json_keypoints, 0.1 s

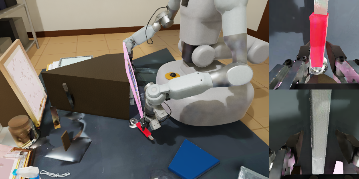R 297 -497 18, 1 14 -99, -99 11 0, 52. L 336 210 56, 9 -25 -97, 94 34 0, 25. Camera 548 946 818, -17 -82 -54, -98 20 0
{"right": {"points": [296.1, -513.5, 136.6, 333.1, -501.0, 17.5, 261.6, -493.4, 17.9]}, "left": {"points": [325.1, 239.9, 171.9, 356.8, 218.0, 56.1, 314.7, 202.6, 56.1]}}

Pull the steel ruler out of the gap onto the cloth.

{"right": {"points": [297.0, -490.4, 135.9, 334.2, -476.0, 17.2, 262.5, -468.8, 17.4]}, "left": {"points": [319.0, 245.8, 180.6, 339.1, 219.7, 64.8, 320.3, 212.8, 64.8]}}
